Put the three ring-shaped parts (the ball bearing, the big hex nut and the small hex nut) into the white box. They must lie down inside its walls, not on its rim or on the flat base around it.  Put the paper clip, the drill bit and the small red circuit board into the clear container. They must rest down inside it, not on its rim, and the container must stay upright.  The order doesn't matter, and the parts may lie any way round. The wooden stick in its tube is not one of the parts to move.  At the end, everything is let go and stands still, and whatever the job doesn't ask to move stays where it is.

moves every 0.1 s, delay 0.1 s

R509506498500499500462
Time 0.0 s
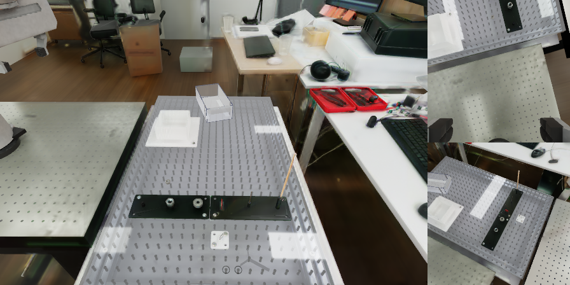C539 R402547372498600502474501403077e293459398

R518511497500499500462
R529519495500498500478
R537525494500497501500
R542529493500496501510
R545531492500495502500
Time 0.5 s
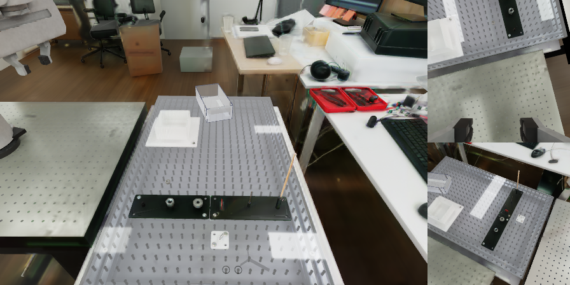C539 R409550371499600501475501403041e300456397

R546531492500495502500
R546531492500495502500
R546532491500495501500
R546532491500495501500
R545533491500495501500
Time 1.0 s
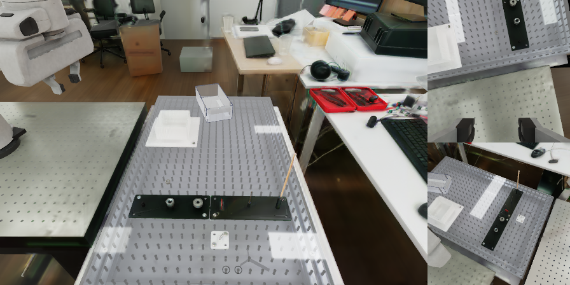C539 R423560368499600501480501402038e321453392

R545533492500495501500
R544534492500495501500
R544534492500494501500
R544535492500494501500
R544536492500495500500
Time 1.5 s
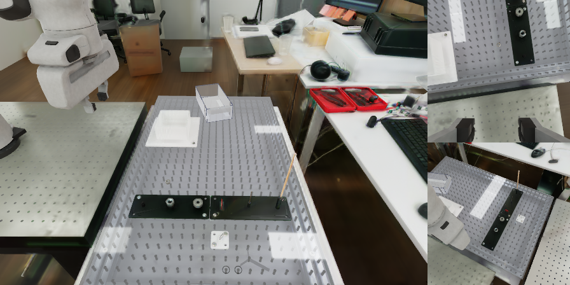C539 R437570366499600500486500401038e340454388

R543537492500495500500
R542539493500495500500
R541540493501495500500
R541540493501495500500
R540541494501495500500
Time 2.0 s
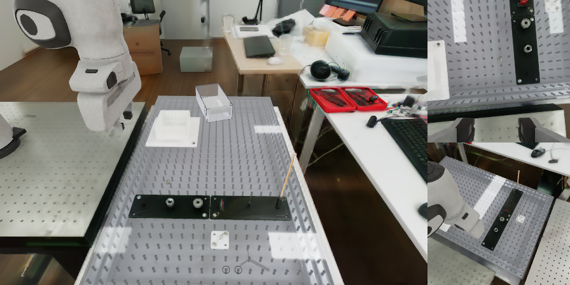C539 R450581363499600500491500400038e357460384

R539542495501495500500
R537544495501495500500
R536546495501496500500
R533548495500496499500
R529548496500496499500
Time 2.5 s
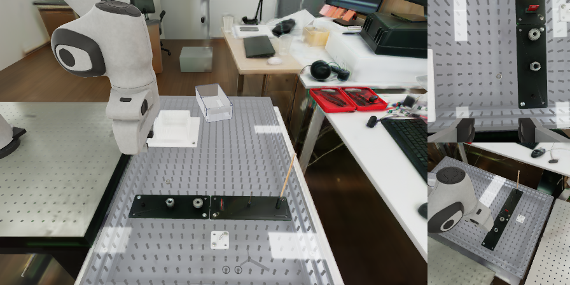C539 R461594362499600500496500400038e372469381

R522538497500497499500
R517535498
R513531498
R511529499
R509526499501498500500
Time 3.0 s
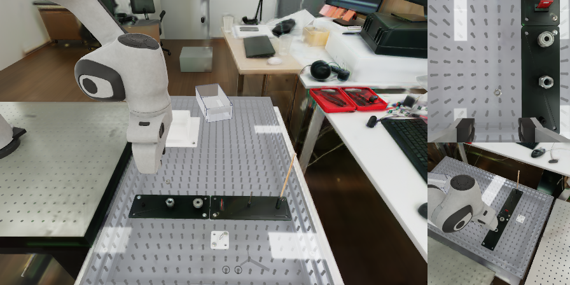C539 R467606361499600500498500400038e381478379

R508523499
R507520499
R506518499
R505517499
R504517500
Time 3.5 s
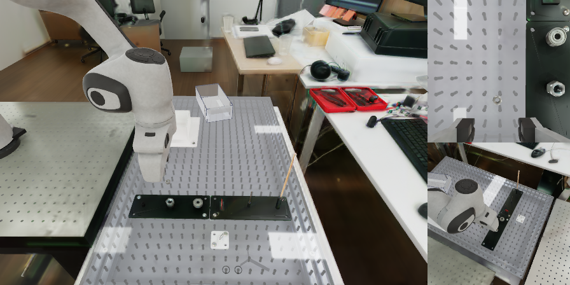C539 R468612361498600500499500400038e385482379

R503517500
R503515500
R503512499
R504509499
R504507499
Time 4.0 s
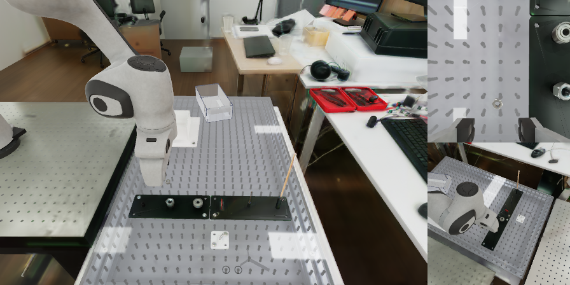C539 R468616361498600500499500400038e387484378

R503506499
R503506499
R502506499
R502504499
R501502499
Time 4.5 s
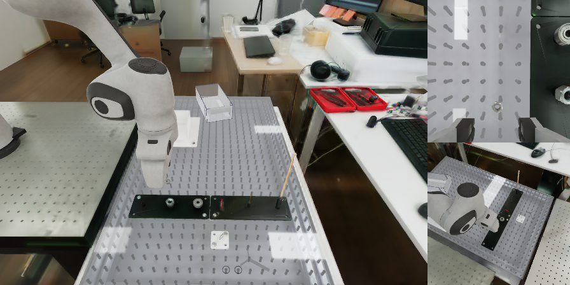C539 R469617361499600500500500400038e387485378

hold
hold
hold
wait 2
R499503501499494500500
R499507501499487500500
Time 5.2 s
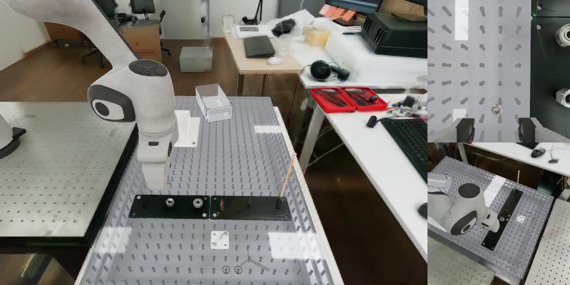C539 R469617360499600501500501400038e388486377

R499511501499482500500
R498514500499479500500
R498515498500478500500
R499515498500478500500
R500514497500484500500
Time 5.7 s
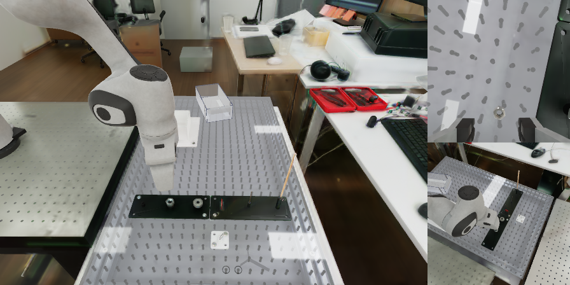C539 R469621361499600501523501403038e389487376

R501513498499489500500
R502512499499493500500
R502512499499495500500
R502509499499496500500
R501508499
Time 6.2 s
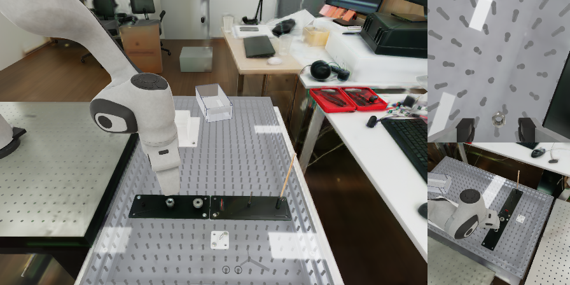C539 R468625361499600501534501406038e390490374

R501508498
R501506498
R501504498
R501503498
R501502498
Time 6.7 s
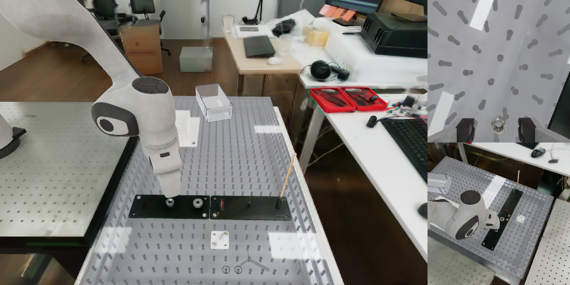C539 R469626361499600501535501406038e391491373

R500502498
R500502498
R500502499
hold
hold
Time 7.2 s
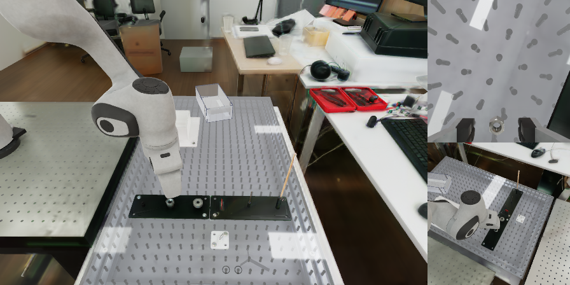C539 R469627361499600500536501407038e391492373

hold
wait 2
R500499500500501500494
R500499500500501500494
R500500500500501500487
R500500500500501500487
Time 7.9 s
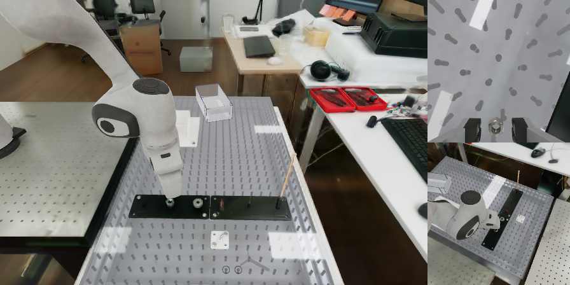C539 R469627361499600500536500407028e391492373

R499500500500500500487
R499500500500500500493
R499500500500500500492
R499500500500500500493
R499500500500500500495
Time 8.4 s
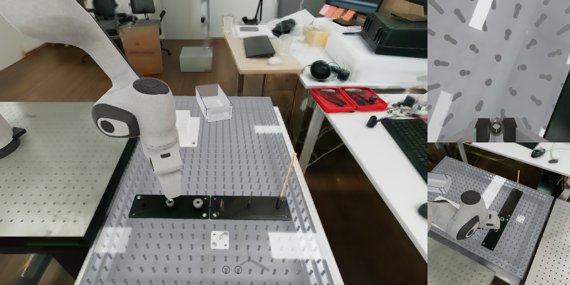C539 R469627361499600500536500407011e391492373

R499500500500500500495
R499490501500500500504
R499480501
R498463508500503500500
R496447516500506500500
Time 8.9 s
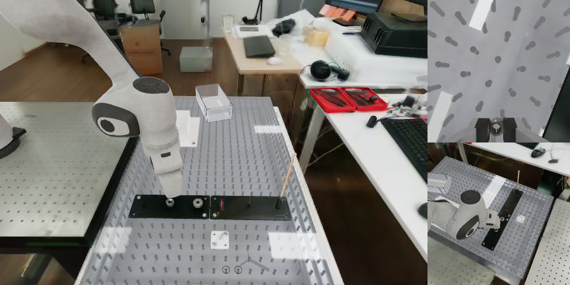C539 R470626361500600500536500407011e390491374

R491445528500508501500
R485449537500508503500
R481460545500508503500
R479470549501508504500
R479478550501508504500
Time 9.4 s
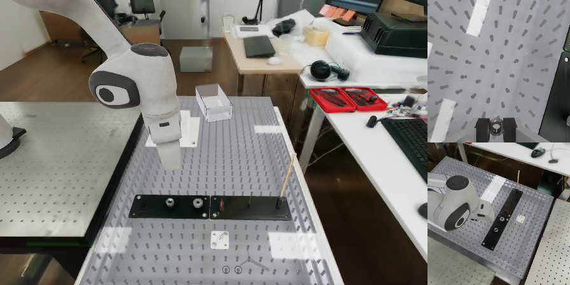C539 R471611370503600499528499404011e385482379

R479483550501509504500
R480487549501509503500
R481489549501509503500
R481491549501509503500
R482492548501510502500
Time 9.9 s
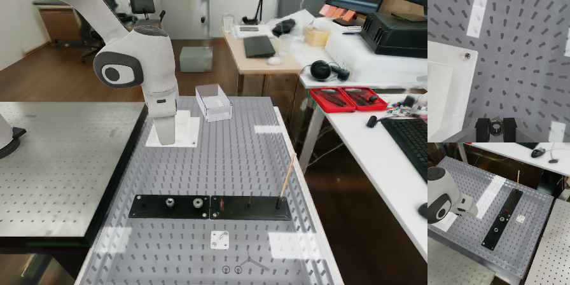C539 R467608389501600499519499402011e382477387

R483493548501510502500
R484494547501510502500
R485497547501510501500
R485499546501509501500
R486504545501509501500
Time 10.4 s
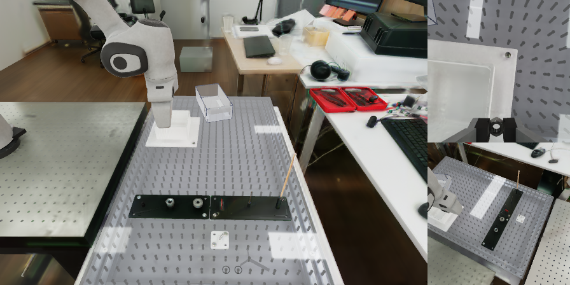C539 R464608408500600500509500400011e381476394

R487508542501509501500
R490508528501507500500
R493516517500505500500
R496522507500504500500
R497525502500504500500
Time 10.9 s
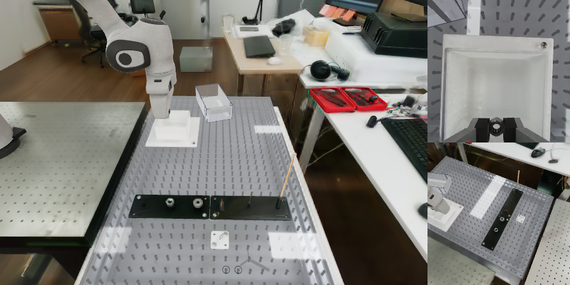C539 R461611421500600500502500400011e382478400

R498522501500503500500
R500519501
R502515501
R503512501
R503511500
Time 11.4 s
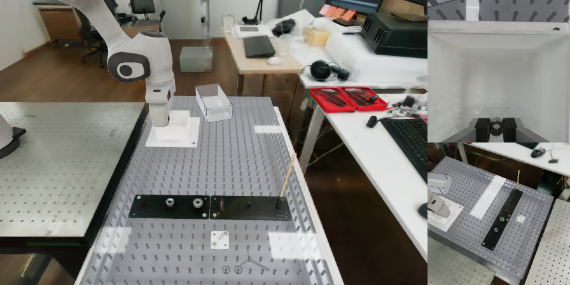C539 R459619422500600500501500400011e385482401

R503511500
R503511500
R503510500
R503507500500502500514
R503505500500502500511
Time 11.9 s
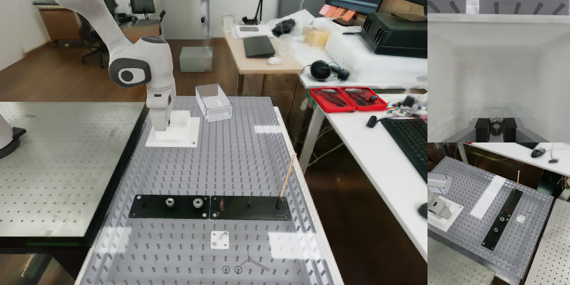C539 R459622422500600500500500400012e387484402

R503502500500502500508
R503501500
R503500500
R503501500
R502501500
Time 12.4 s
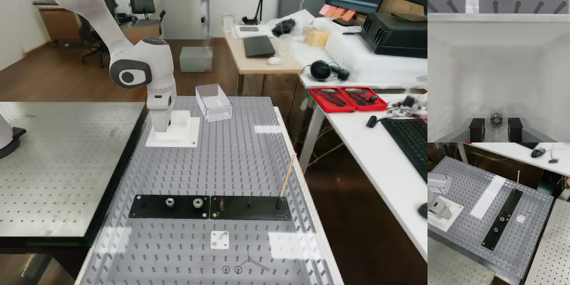C539 R460623421500600501499501400020e388485402

hold
hold
hold
hold
hold
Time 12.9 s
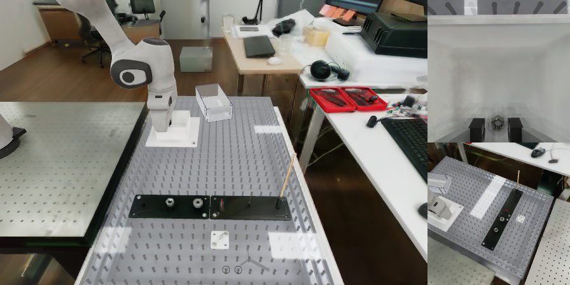C539 R460623422500600500498500400020e388485403

hold
hold
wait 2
R499488500
R499477500
R500460498
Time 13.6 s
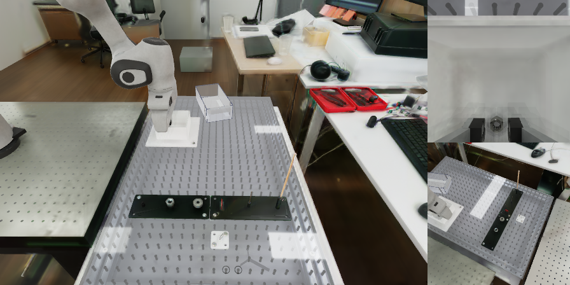C539 R461623422500600500499500400020e387484403

R499445495
R501450481
R502461468
R503476457500500502528
R503488453500500503528
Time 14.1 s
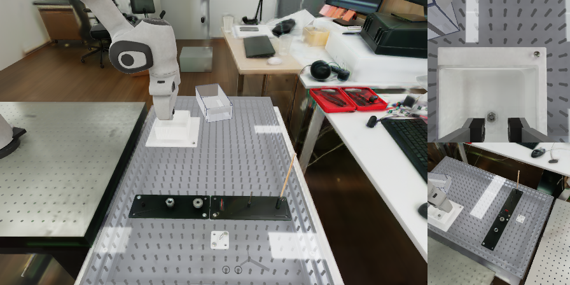C539 R465609417502600500499500400026e382478401

R505493453500500503515
R508494455
R511494457
R513495458
R514497458
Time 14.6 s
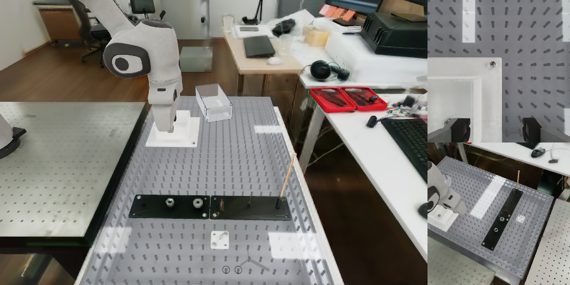C539 R469607400501600500499500400046e382478393

R515500458
R516501458
R516502458
R517502458
R517502458
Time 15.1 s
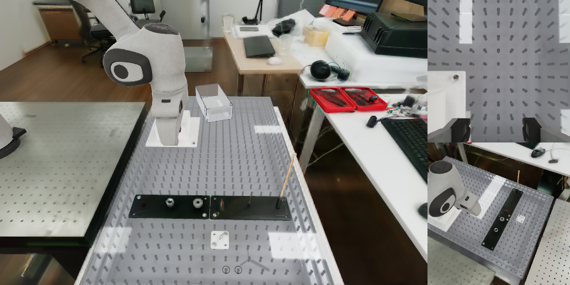C539 R475606383501600500499500400046e384480387

R517502457
R518502457500499502500
R518503457
R518504457
R518505457
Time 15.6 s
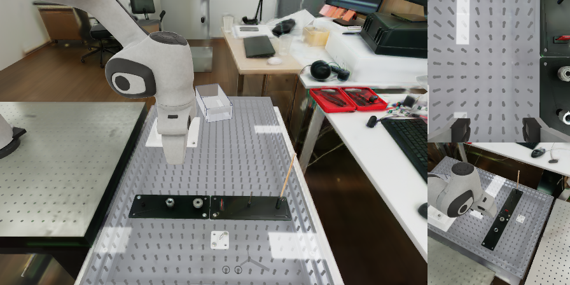C539 R481606367501600499500500400046e387484381

R518506457
R519508457
R519510457
R519514458
R518517460
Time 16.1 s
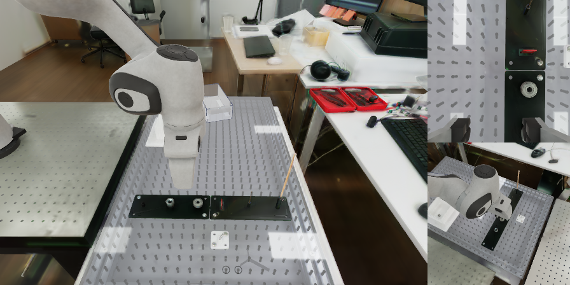C539 R487608351501600499500499400046e391491375

R514515471
R511519480
R508521488
R506522492
R505519493
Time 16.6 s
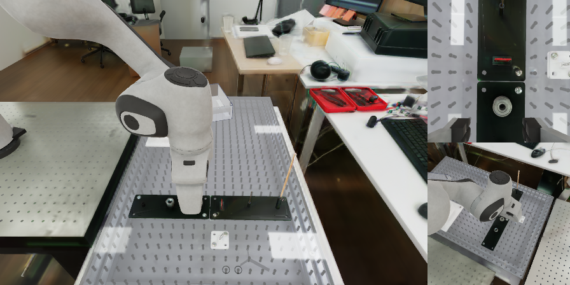C539 R490615342500600499500499400046e394499370

R504516494
R503513495
R503511495
R502509496
R502509496
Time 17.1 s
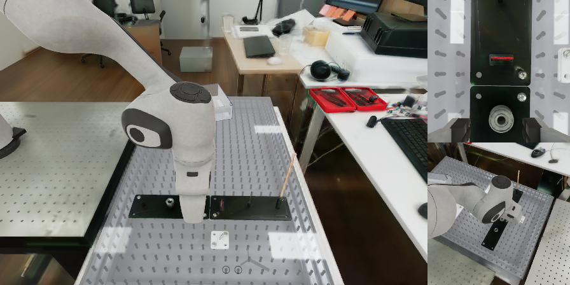C539 R491621341499600500501500400046e396505369

R502509496
R502508496
R503506496
R503503496
R503501496
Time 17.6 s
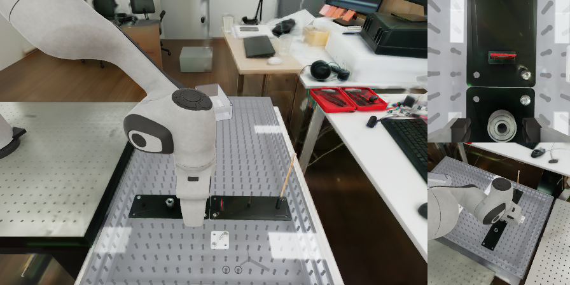C539 R491624341499600500501500400046e397507369

R503500496
R502500496
R502500496
R501500496
R501500497
hold
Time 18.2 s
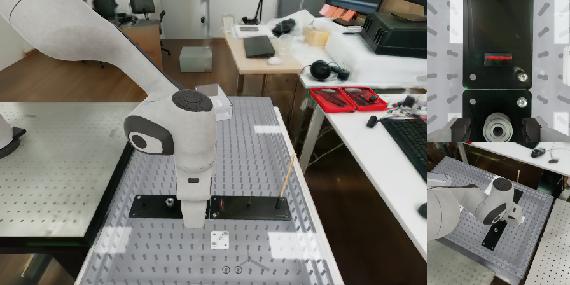C539 R491624340499600500500500400046e397507369

hold
hold
hold
hold
hold
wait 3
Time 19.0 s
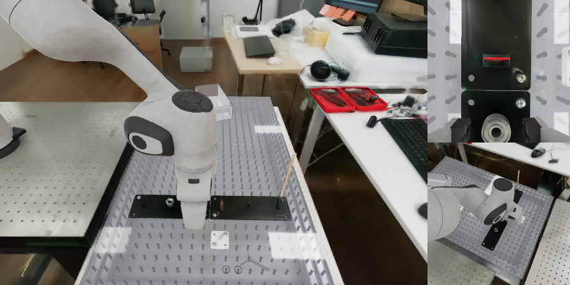C539 R492624340499600500500500400046e397507369

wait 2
R499500500500500500494
R499500500500500500494
R499500500500500500487
R499500500500500500487
R499500500500500500487
R499500500500500500487
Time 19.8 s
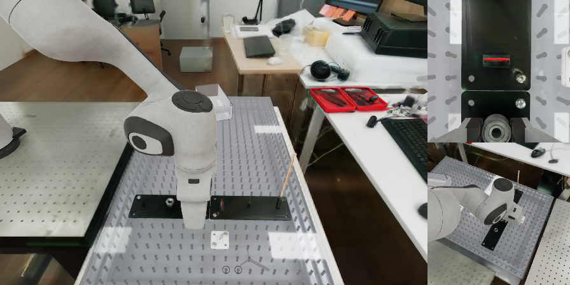C539 R492624340499600500500500400024e397507368

R499500500500500500494
R499500501500500500494
R499491501500500500494
R499482501500500500504
R496468509
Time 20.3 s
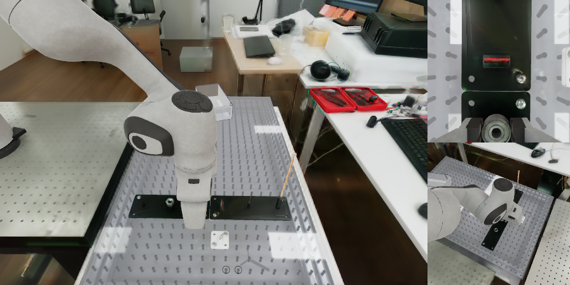C539 R492624340500600500500500400024e397507369

R493455516
R489453528
R483456537
R477467544
R474475547499502503500
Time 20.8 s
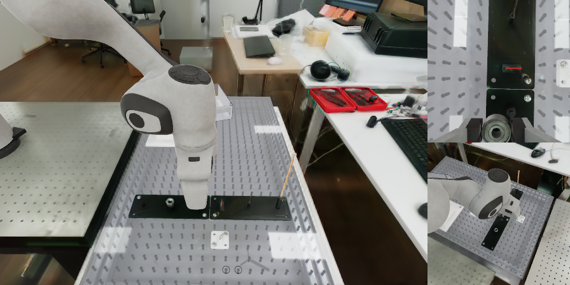C539 R492613347502600501502501400024e394499371

R473481547499502503500
R474484546499502502500
R474486545499502501500
R475487544498503501500
R475489544498503501500
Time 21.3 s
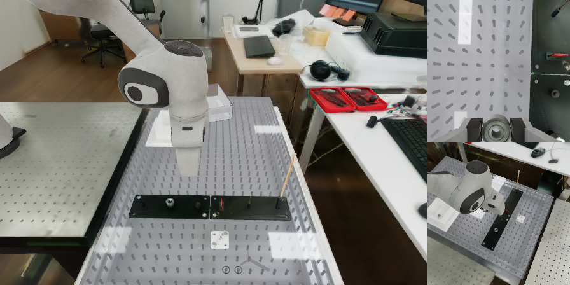C539 R487609364500600502502502400024e391490378

R475490544498503501500
R475490543498503501500
R475491543498502501500
R476491542498502500500
R477492542498502500500
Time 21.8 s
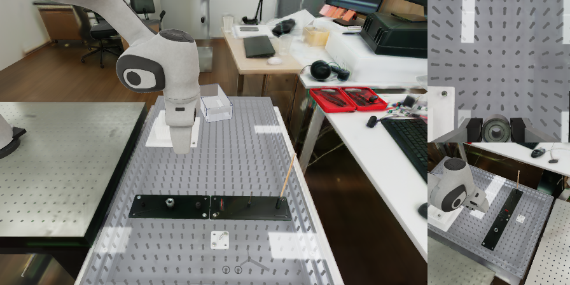C539 R481608382500600502502502400024e388485385

R477493541498503500500
R477493541497503500500
R477493540497502500500
R477493540497502500500
R478494540497502500500
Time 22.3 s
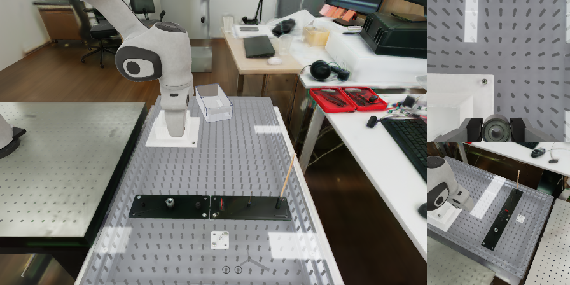C539 R476608399500600502501502400024e386481392

R478495540497502500500
R479496540498502500500
R479497539498502500500
R481503534498502500500
R482509529497502500500
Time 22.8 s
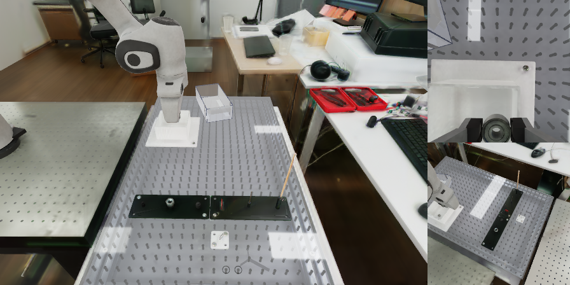C539 R470609416500600503501503400024e384480398

R487517517497502500500
R492523507497502500500
R496526499497503500500
R499524495497503500500
R500520494497502500500
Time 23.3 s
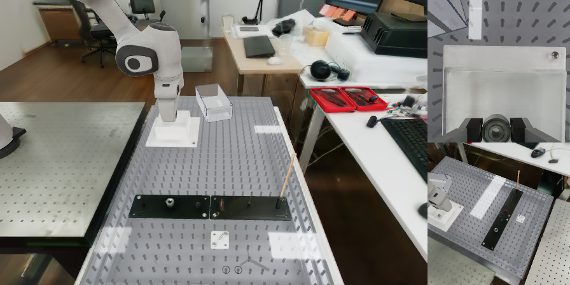C539 R466615423499600502501502400024e386482402

R502515495497502499500
R504512495497502499500
R505511496497502499500
R505511496497502499500
R505511496497501500500
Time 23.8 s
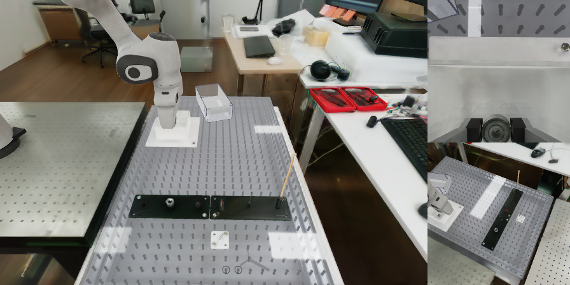C539 R465620423499600503500503400024e388485402

R504510496497501500500
R504507496497501500514
R504505496497501499509
R504503496497501499507
R504502496497501499500
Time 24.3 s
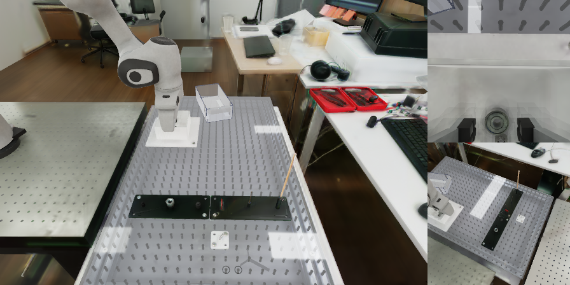C539 R465623423499600503501503400033e389487402

R504502496497502500500
R504501496497502500500
R503501496
R501501498
hold
